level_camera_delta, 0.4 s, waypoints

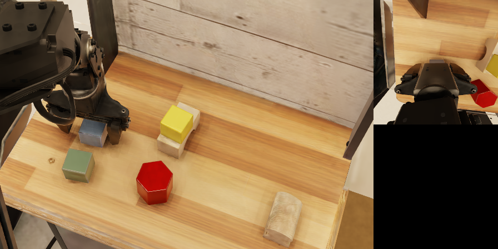R -117 617 347, -1 100 1, 97 1 -24, 55. Camera 640, 0 87 49, 100 0 0

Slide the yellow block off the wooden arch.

R518444497499507500501
